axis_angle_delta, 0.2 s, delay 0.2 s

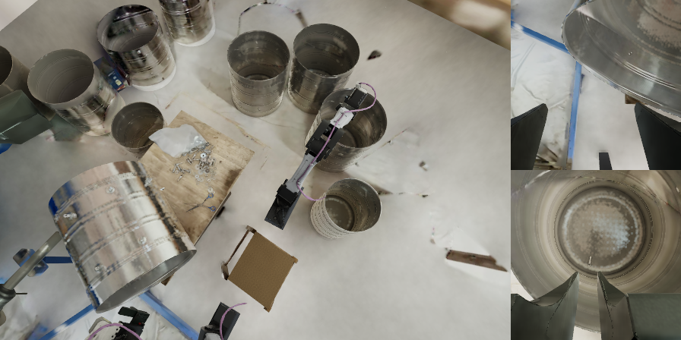R -72 -862 38, -2 -65 -76, -100 3 0, 18. L 275 352 305, 83 -2 -56, -2 -100 0, 87. Camera -9 -16 1324, 14 -27 -95, -88 -48 0

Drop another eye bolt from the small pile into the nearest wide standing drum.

right position: 0.8 0.2 0.2; rotation: 0.84 -0.47 0.29 0.6; gripper: 1.8
left position: 0.0 0.0 0.0
